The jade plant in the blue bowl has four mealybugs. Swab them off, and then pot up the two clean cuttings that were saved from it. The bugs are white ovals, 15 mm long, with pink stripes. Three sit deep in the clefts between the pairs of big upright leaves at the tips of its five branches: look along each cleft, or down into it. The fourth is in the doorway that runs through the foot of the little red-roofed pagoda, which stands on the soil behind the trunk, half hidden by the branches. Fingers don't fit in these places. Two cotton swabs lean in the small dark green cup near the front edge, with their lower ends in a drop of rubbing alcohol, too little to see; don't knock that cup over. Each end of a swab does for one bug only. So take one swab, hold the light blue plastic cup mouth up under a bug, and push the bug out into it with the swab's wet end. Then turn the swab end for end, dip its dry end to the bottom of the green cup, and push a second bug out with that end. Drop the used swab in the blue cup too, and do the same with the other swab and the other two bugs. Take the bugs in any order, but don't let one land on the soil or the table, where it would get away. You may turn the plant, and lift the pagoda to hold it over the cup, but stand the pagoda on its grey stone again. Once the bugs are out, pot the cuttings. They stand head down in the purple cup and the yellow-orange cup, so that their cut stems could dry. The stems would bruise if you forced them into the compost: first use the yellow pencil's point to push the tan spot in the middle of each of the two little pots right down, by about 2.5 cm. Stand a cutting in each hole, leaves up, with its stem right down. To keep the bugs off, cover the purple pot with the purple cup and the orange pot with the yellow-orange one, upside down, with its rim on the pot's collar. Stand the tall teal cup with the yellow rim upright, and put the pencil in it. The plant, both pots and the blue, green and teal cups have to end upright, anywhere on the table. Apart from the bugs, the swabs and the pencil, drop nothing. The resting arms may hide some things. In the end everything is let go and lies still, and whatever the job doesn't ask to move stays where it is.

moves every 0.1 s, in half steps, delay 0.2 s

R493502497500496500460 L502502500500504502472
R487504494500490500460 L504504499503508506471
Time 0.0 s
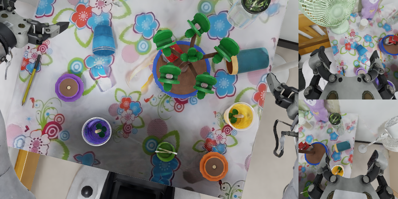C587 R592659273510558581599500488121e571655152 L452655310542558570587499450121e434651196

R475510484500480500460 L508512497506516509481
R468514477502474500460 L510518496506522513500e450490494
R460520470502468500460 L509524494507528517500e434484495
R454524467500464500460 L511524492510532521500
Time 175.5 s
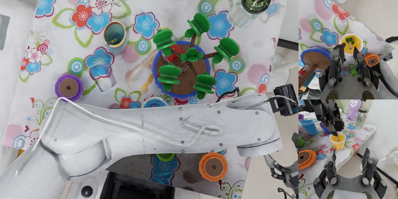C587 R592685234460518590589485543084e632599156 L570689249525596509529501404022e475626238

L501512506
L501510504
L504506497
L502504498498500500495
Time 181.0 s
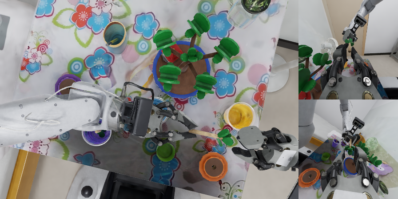C587 R551645234402493516517443580027e633597168 L532647240595476478480507402008e406624234

L493500497497504494500
L492498501499502492500
L489496498498504490500
L496500499497502494500
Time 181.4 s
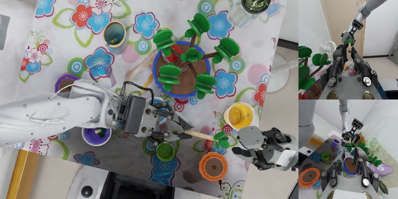C587 R551645234402493516517443580027e633597168 L529646239592468475476507403008e408626233

hold
hold
hold
hold
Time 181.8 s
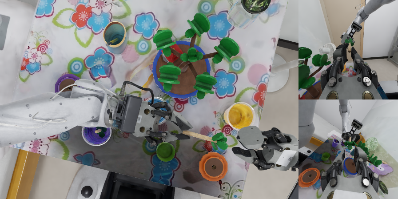C587 R551645234402493516517443580027e633597168 L529646239591466475476507403008e409627233

R496500501
R490498502500502502500
R482498503
R476496500
R480496499
R484496501500502502500
R484498503
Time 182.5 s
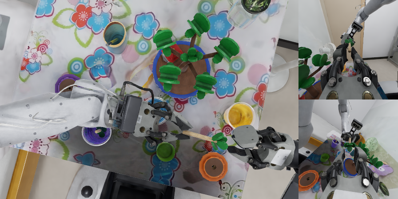C587 R548645234402493517518443580027e632598169 L529646239591466475476506403008e409627233

R482498501
R486496500
R488496500
R488498500
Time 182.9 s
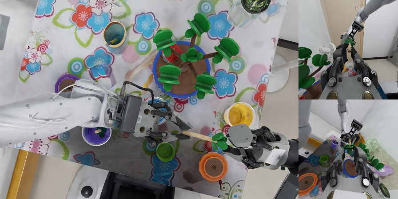C587 R545645235402493518519443580027e632598169 L529646239591466475476506403008e409627233

R492498499502500502495
R496498499500500502495
R498500500500500500492
R500500500500500500492
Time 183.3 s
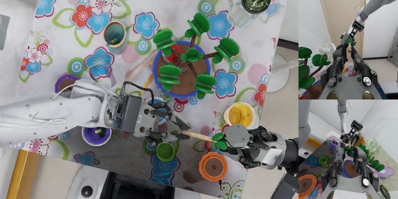C587 R544645235402492518519442580023e632598170 L529646239591466475476506403008e409627233

R500500500500500500492
R500500500500500500492
R500500500500500500495
R500500500500500500495
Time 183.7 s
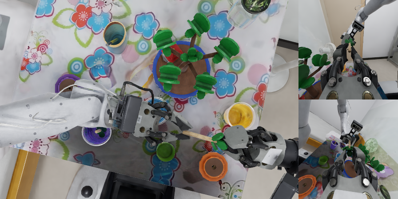C587 R544645235402492518519442579017e632598170 L529646239591466475476506403008e409627233

R500500500500500500506
hold
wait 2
L500500500500500500514
L500500500500500500514
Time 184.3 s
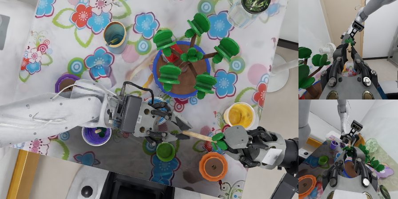C587 R544645235402492518519442579017e632598170 L529646239591466475476506403008e409627233

L500500500500500500510
hold
hold
hold
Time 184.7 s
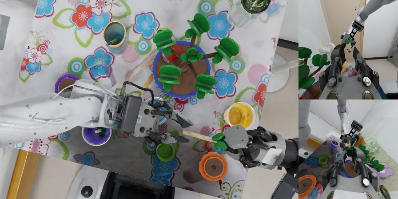C587 R544645235402492518519442579017e632598170 L529646239591466475476506403020e409627233

hold
L492502503
L485506505
L466514504
L454522502498502502500
L455526498
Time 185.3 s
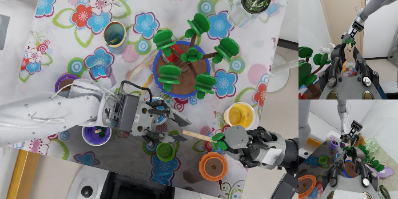C587 R544645235402492518519442579017e632598170 L526646240590465475476507403020e407626232

L462522494496500503500
R500500498 L479514493
L489508496
R501506496497500492500
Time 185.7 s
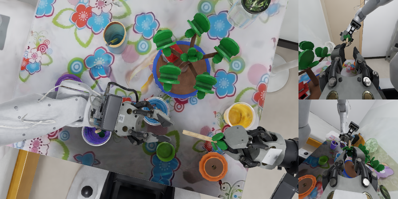C587 R544645235402492518519442579017e632598170 L519650239591466475475504403020e404625231

R503512491496500487500
R506516487494502477500
R507520483491502469500
R509518482490502467500
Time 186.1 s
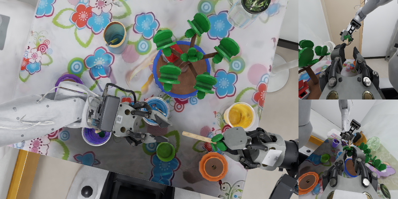C587 R544648234402503518513444582017e633596167 L518650239591466475475504403020e404624231

R509520482490502467500
R509522480490502465500
R509520480492500465500
R509518480492500465500
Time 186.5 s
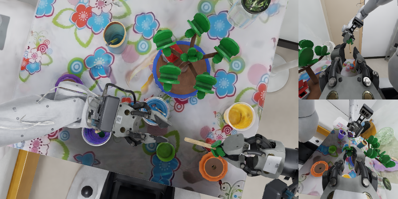C587 R546653230406530517500449586017e634593159 L518650239591466475475504403020e404624231

R507520481490502465500
R507520481490502467500
R507520481492500465500
R507520481490500465500
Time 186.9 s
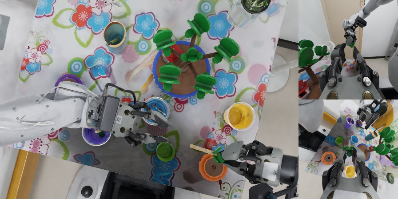C587 R548659226417554514488458590017e634591155 L518650239591466475475504403020e404624231

R503518479490500467500
R503522479490498465500
R502520477490498465500
R503520479490498465500
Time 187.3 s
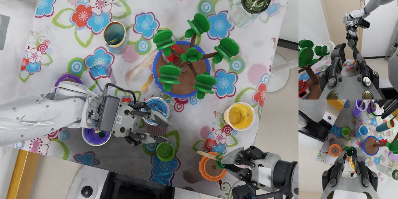C587 R550664222432573510480468593017e634590155 L518650239591466475475504403020e404624231

R502522477490498465500
R500522478490496465500
R500522476490498467500
R501524480491498469500
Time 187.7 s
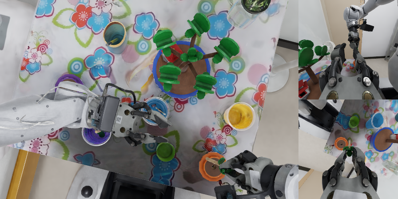C587 R552669219454589504474482595017e634590163 L518650239591466475475504403020e404624231

R499524480491498473500
R498516486493496481500
R496514489496496489500
R499514494498500490500
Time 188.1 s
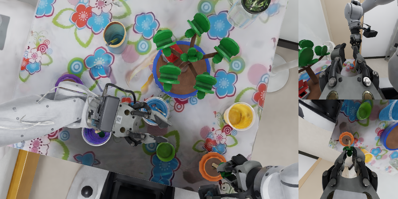C587 R553674215475597497471495596017e632590176 L518650239591466475475504403020e404624231

R501516492497500492500
R501516492495500493500
R501510496
R500510498
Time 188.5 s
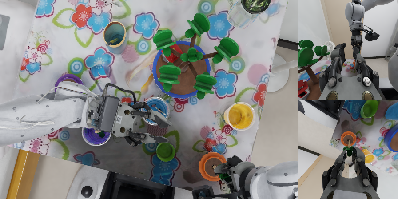C587 R553677214481598496470498596017e631591181 L518650239591466475475504403020e404624231

R500514498
R499510496
R499504496
hold
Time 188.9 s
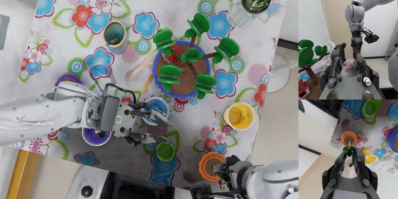C587 R553679214482598495470499595017e631591182 L518650239591466475475504403020e404624231

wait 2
R500502498
R500504498
R500506500
R500508500500500498500
R500510500
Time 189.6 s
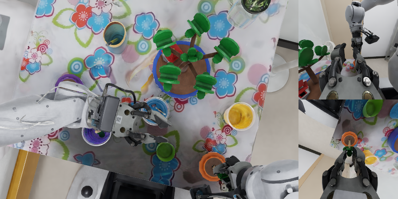C587 R553679213482598495471499596017e630592183 L518650239591466475475504403020e404624231

R500512500
R500512500
R500510500
R500506500
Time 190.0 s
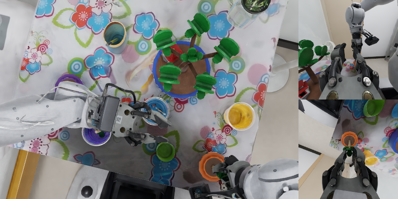C587 R553681213482598495470500596017e630592184 L518650239591466475475504403020e404624231

R500504500
hold
hold
hold
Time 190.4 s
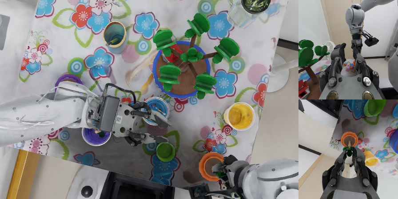C587 R553682213482598495470500596017e630593184 L518650239591466475475504403020e404624231

hold
R500504500
R500506500
R500510498
R500514498
R500512498
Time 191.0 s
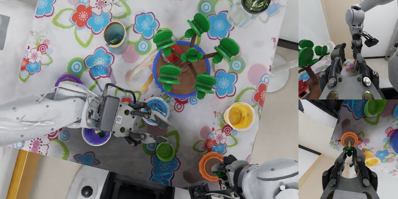C587 R553683213482598495470499596017e630593184 L518650239591466475475504403020e404624231

R502510500
R500512500
R500512498
R500508498
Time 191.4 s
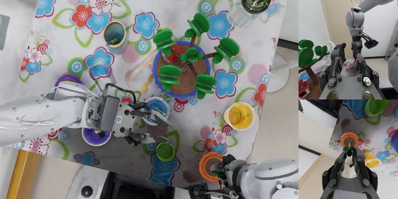C587 R553686213482598495471499596017e630594185 L518650239591466475475504403020e404624231

R500506500
R500504500500500500514
R500502498500500500510
R500500500500500500506
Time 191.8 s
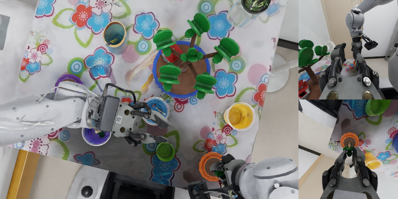C587 R553687213482598495470500596020e629595185 L518650239591466475475504403020e404624231

hold
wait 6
R502492500 L499490508
R504484499 L499482516502498502500
R495470505 L498460535504496501500
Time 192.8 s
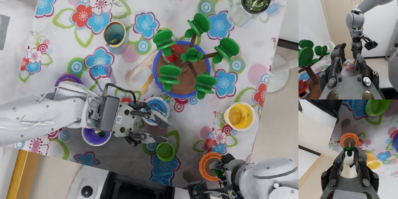C587 R553687213482598495471500596026e629594185 L518650239591466475475504403020e403623231

R486458511 L498442547506494501500
R467456518504496497495 L496440558508492501500
R455462520504496497495 L496446558508494501500
R450466519502494500495 L495454556508494501500
